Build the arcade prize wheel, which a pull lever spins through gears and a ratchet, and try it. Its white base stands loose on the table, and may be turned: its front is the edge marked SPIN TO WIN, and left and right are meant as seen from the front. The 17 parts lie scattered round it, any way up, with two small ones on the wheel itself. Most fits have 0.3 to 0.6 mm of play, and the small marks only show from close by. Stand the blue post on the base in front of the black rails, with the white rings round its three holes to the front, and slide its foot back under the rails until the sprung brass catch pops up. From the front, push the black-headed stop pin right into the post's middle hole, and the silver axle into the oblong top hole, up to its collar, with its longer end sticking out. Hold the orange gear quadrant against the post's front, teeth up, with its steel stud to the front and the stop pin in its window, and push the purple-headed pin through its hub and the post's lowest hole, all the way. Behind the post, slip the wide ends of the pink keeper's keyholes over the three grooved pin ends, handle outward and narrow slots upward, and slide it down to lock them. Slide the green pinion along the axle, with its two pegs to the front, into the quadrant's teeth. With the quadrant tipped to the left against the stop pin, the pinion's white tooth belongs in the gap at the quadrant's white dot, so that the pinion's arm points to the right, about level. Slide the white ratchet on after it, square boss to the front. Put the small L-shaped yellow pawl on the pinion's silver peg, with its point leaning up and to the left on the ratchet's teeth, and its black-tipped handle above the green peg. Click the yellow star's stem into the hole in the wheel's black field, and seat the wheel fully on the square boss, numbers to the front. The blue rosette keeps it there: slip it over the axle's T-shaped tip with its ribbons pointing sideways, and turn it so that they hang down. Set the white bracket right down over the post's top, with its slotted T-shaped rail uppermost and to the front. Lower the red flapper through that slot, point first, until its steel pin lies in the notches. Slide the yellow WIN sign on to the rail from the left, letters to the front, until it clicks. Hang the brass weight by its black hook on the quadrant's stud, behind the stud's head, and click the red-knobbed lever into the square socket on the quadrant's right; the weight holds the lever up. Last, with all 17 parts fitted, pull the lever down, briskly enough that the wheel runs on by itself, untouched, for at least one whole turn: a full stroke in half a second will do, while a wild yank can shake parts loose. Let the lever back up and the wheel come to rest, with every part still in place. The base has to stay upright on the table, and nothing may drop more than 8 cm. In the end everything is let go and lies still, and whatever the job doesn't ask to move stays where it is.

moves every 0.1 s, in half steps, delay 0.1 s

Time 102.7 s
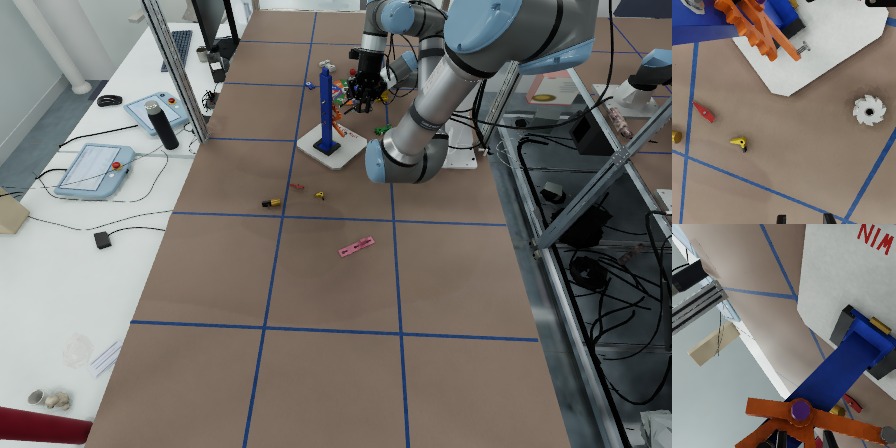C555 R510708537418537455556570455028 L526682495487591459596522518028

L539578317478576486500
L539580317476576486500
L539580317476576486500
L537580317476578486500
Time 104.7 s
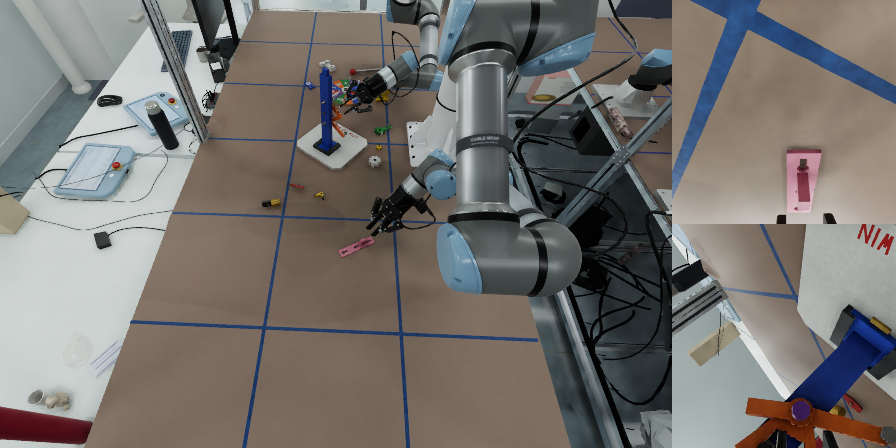C555 R510708537418537455556570455028 L531735412438571467545499411028

L497506494
L500504496
L500502496
L500502496
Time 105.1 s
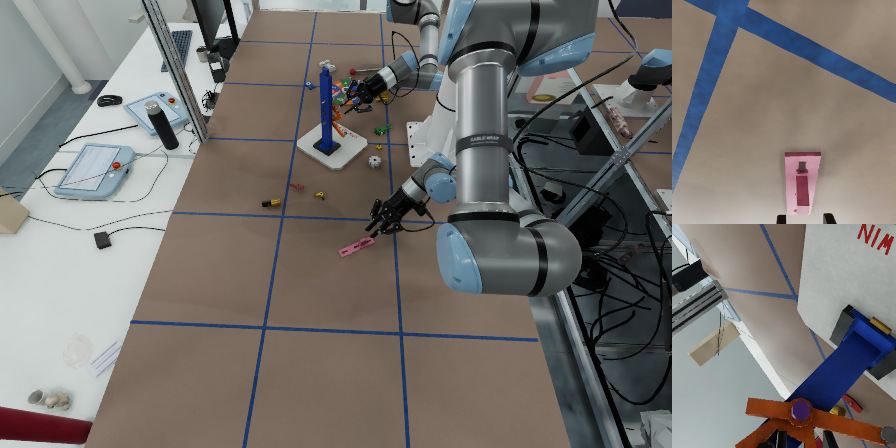C555 R510708537418537455556570455028 L531736412437571468545499410028

hold
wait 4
L492510497
L483520494
L477528490
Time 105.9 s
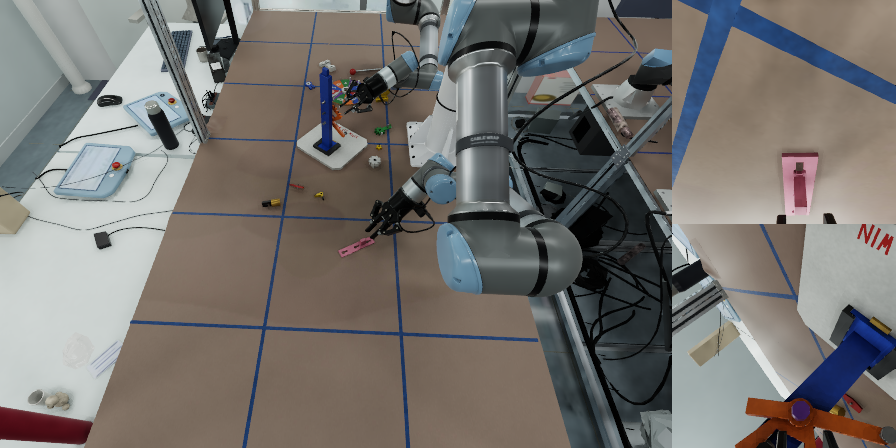C555 R510708537418537455556570455028 L530736411437570468544499410028

L473530491
L471532489
L471530489
L473528491
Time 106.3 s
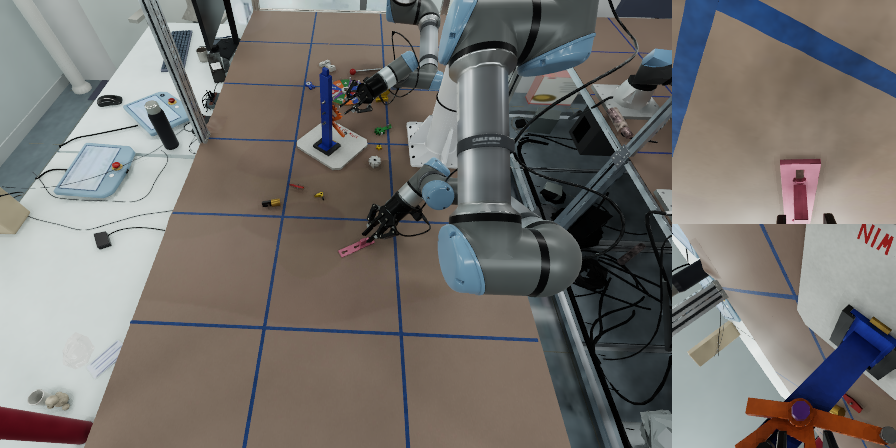C555 R510708537418537455556570455028 L528740410437570468544499410028

L477524492
L481520494
L483518496
L488512497
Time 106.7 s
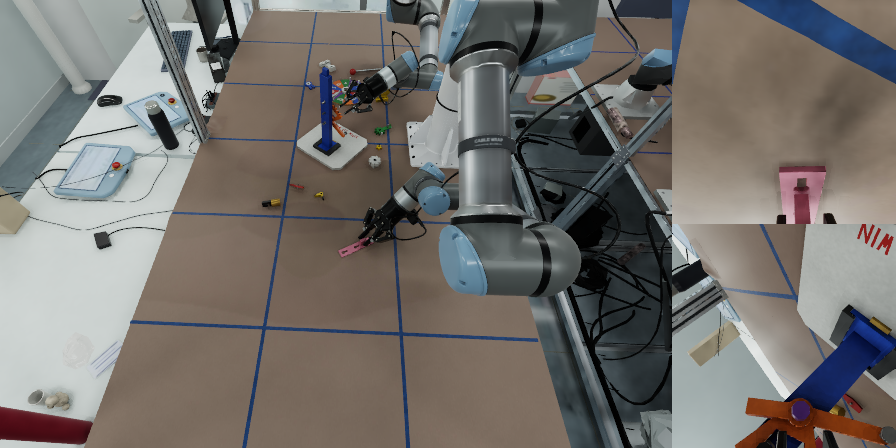C555 R510708537418537455556570455028 L525743408437570468544499410028

L492508499
L494504501500500500472
L496502502500500500472
L498500502500500500472
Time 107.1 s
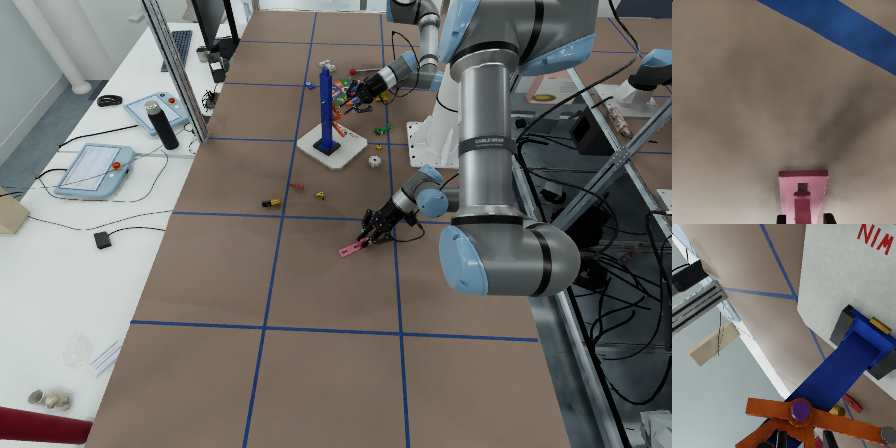C555 R510708537418537455556570455028 L524744408437570468544499410028

hold
L500498502500500500487
L500498500500500500489
L502498500500500500489
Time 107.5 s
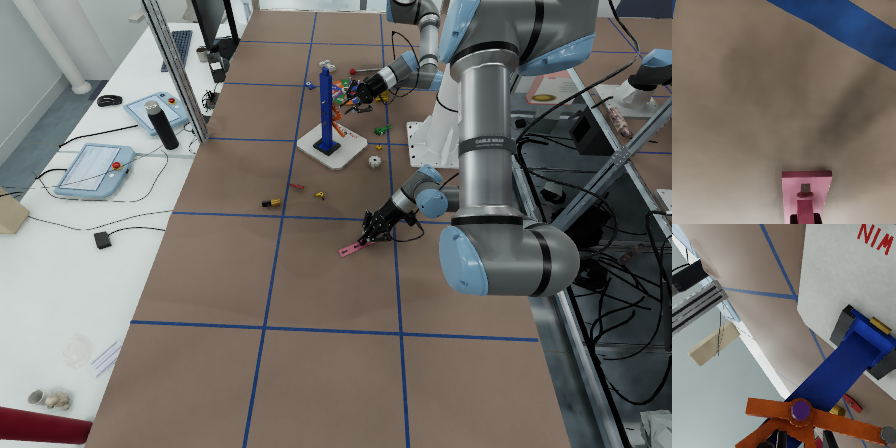C555 R510708537418537455556570455028 L523744408437570468544499410010

L500480500500500500489
L500460500
L498438502500498500490
L496422504502496498490
L487420528507484493490
L477424549515474488490
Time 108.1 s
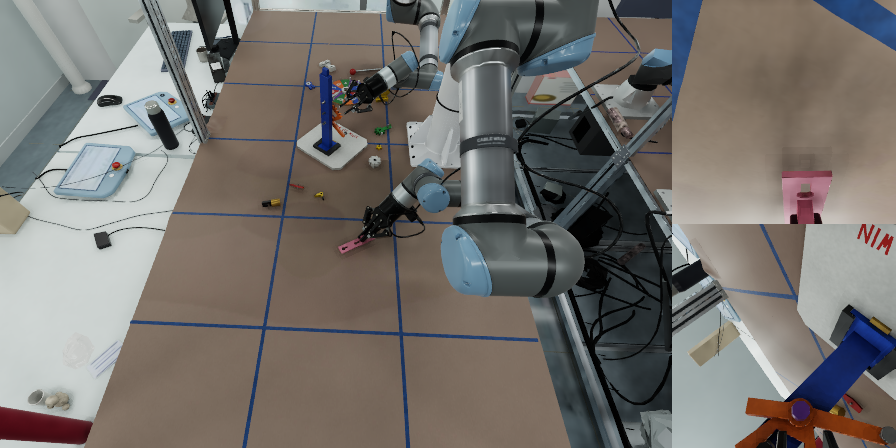C555 R510708537418537455556570455028 L523738409437571468545499411010

L464432582524460481490
L454438613534450474490
L446442634543446469490
L441442647549444467490
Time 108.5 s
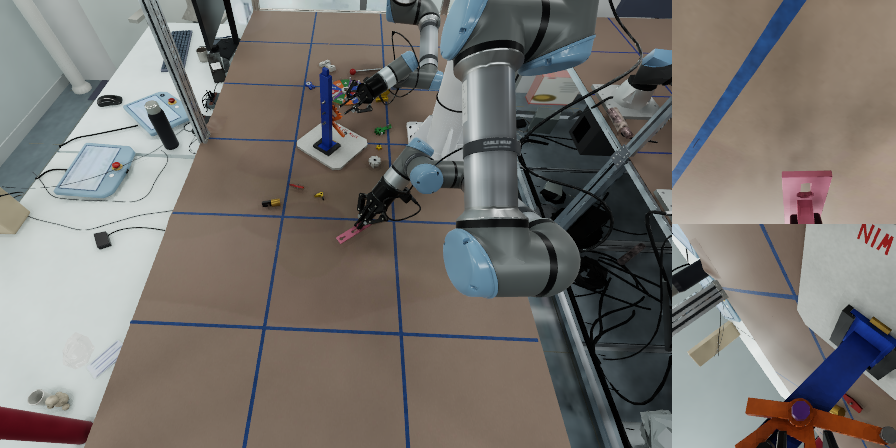C555 R510708537418537455556570455028 L520730417447578465558503418010

L438442655555448464490
L436442660559452464490
L435442662561460463490
L435442662560464461490
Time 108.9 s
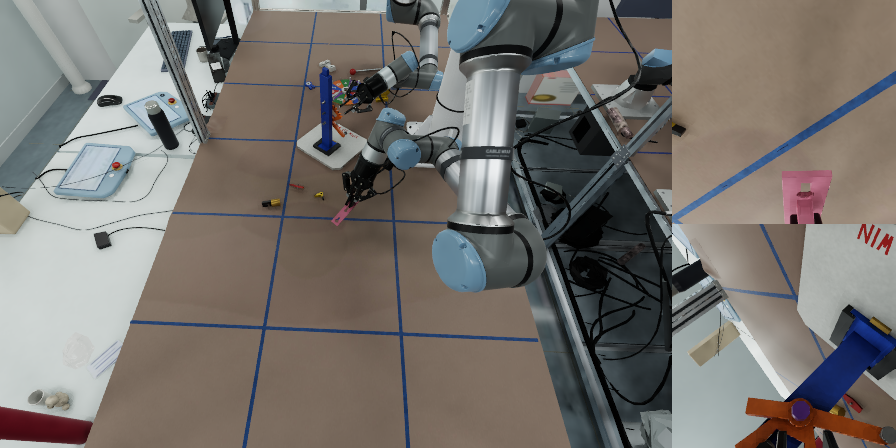C555 R510708537418537455556570455028 L513723435467591474575509435010

L433442662562472461490
L433442662562478461490
L433440662564486461490
L433440662564492459490
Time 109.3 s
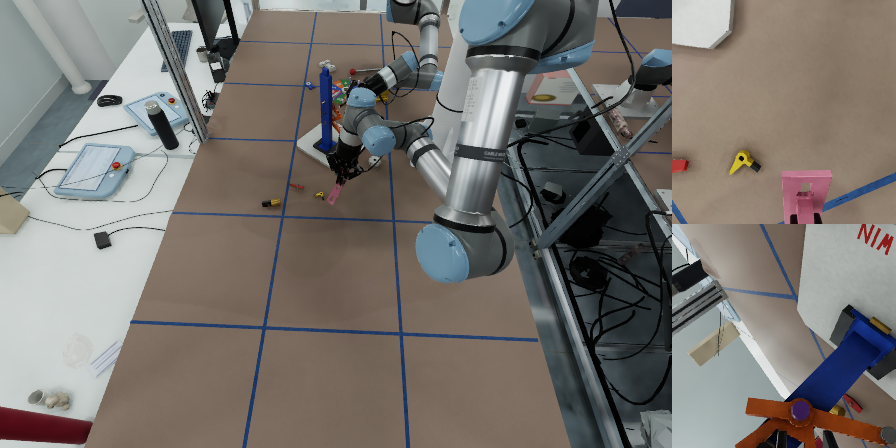C555 R510708537418537455556570455028 L505717455484599495585511448010

L433440662562500459490
L434440660562504457490
L434440660560512458490
L434438658558516456490
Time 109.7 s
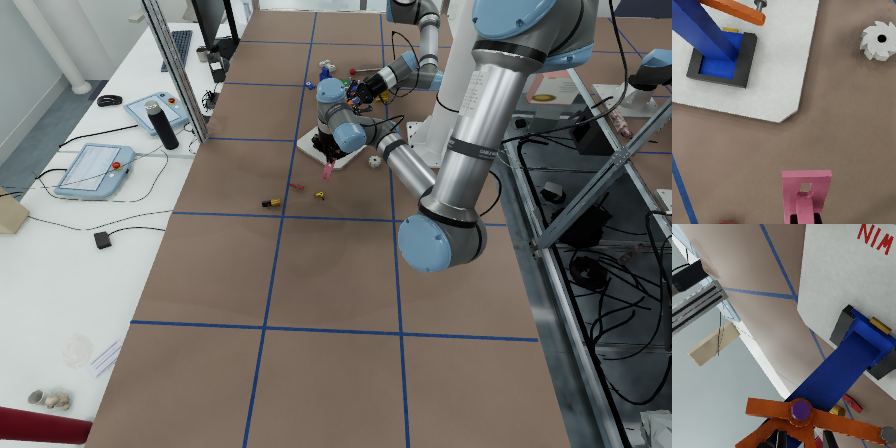C555 R510708537418537455556570455028 L497711474501598521587509452010

L436438656555522454490
L437438651554528454490
L442442641548530457490
L447446628542532459490
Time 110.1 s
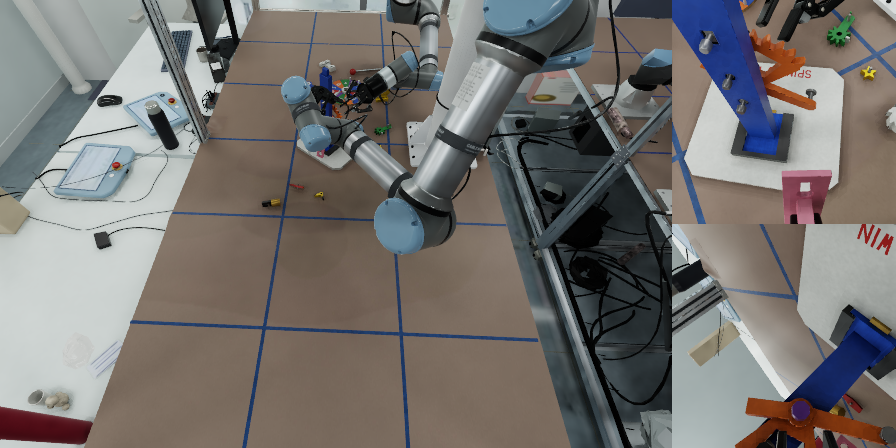C555 R510708537418537455556570455028 L490704494522588543584505447010

L457454611535528466490
L468462596527526471490
L488472580520520478490
L505482570512514485490
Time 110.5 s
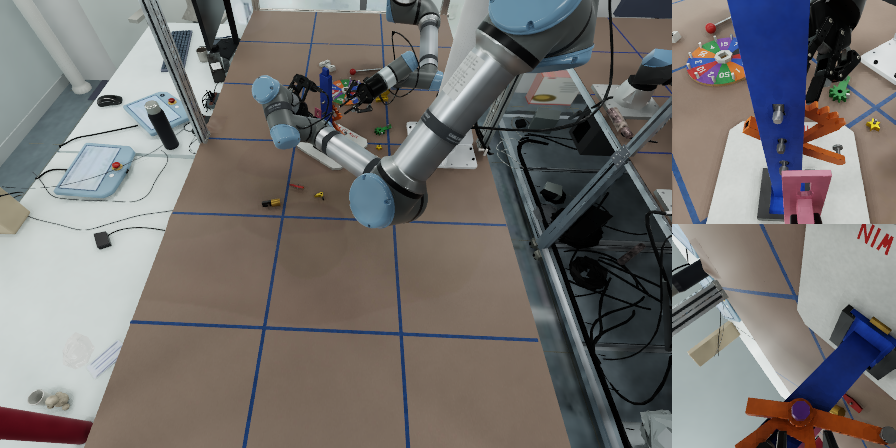C555 R510708537418537455556570455028 L484698508540576552578502437010

L516490555507508491490
L523496546504504496490
L521500532
L516502520
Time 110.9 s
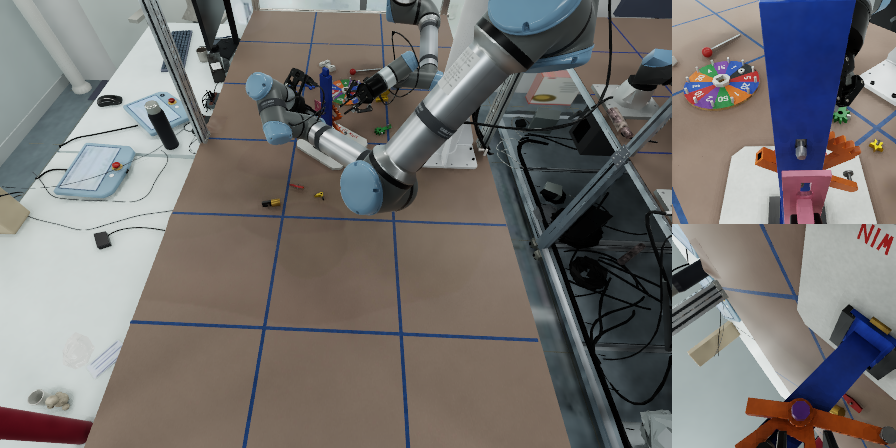C555 R510708537418537455556570455028 L485696515546572553575501434010

L509502511
L507502507
L504500504
L504500504
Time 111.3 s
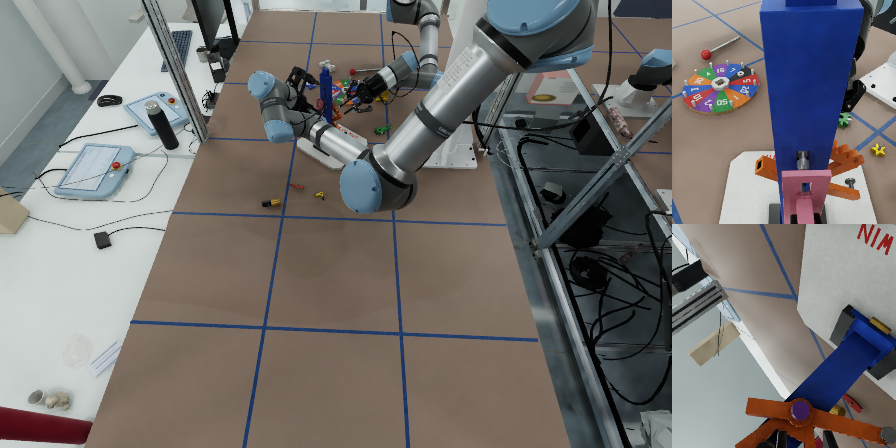C555 R510708537418537455556570455028 L486696517546571553575501434010

hold
hold
hold
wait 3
R505490514505500506472
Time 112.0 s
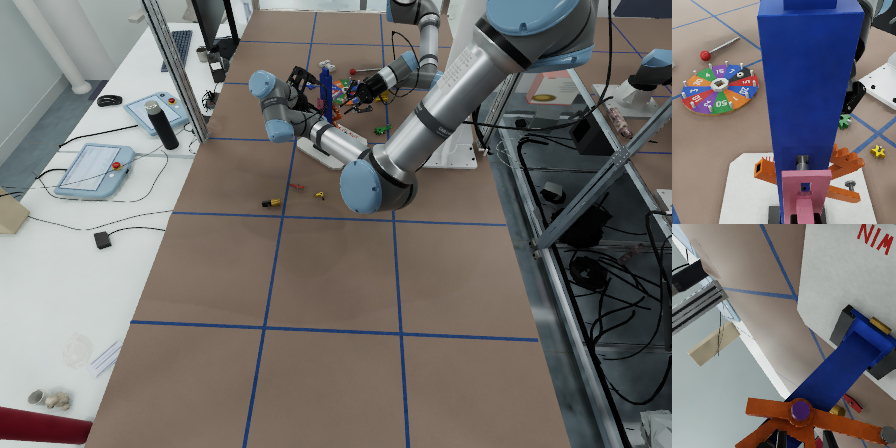C555 R510708537418537455556570455028 L487696517546571553575501434010

R511482525509500511472
R519464550517502524472
R529448569526504534490
R528436572526502537482
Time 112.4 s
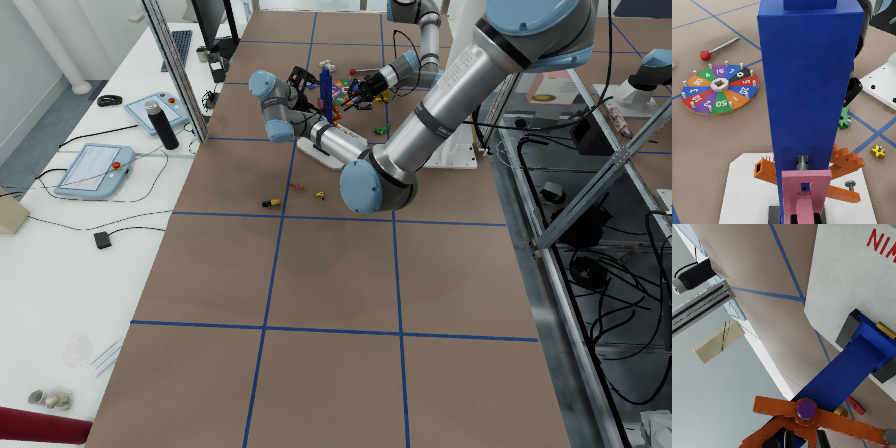C555 R512706539417535457553574458010 L487696517546571553575501434010

R523428568528500539500
R511428543522496534500
R498432522515492529500
R484448502510492521500
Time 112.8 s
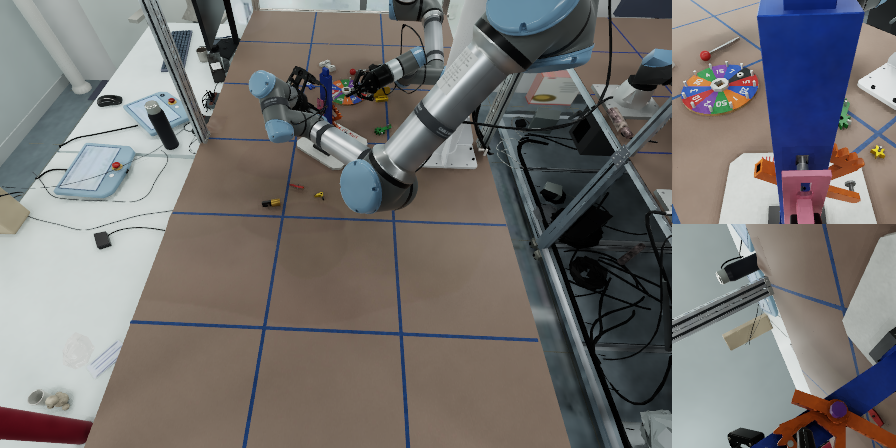C555 R514698547412526460540585466000 L487696517546571553575501434010

R472462487506492515500
R463476478503494510500
R461488472503496506500
R467494475
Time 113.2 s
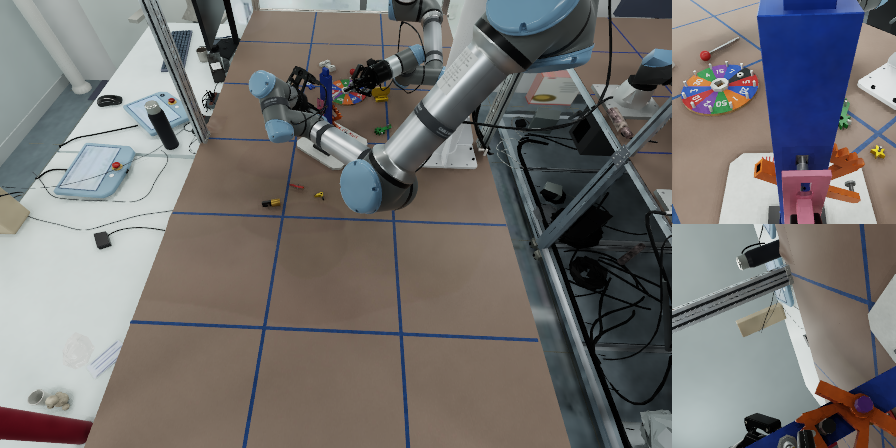C555 R512693546412521458535589470000 L487696517546571553575501434010

R474498481
R480500486
R487500489
R489500491
